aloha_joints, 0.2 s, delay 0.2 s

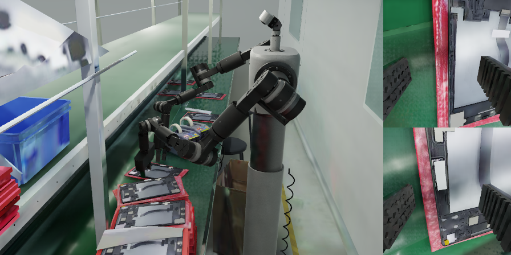R joints -29 82 11 -55 71 65 -118, 564 -95 50, 8 27 -96, 28 92 28, 59. L joints -128 -95 147 -62 -37 74 -38, 603 76 55, 6 -29 -95, -22 -94 28, 60. Camera 125 1767 930, 13 -93 -34, -99 -14 0
[-2.239, -1.665, 2.570, -1.090, -0.645, 1.294, -0.668, 0.76, -0.508, 1.434, 0.187, -0.963, 1.232, 1.129, -2.060, 0.74]

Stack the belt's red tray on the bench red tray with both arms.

[-2.318, -1.731, 2.602, -0.917, -0.784, 1.325, -0.610, 0.75, -0.508, 1.434, 0.187, -0.963, 1.232, 1.129, -2.060, 0.75]
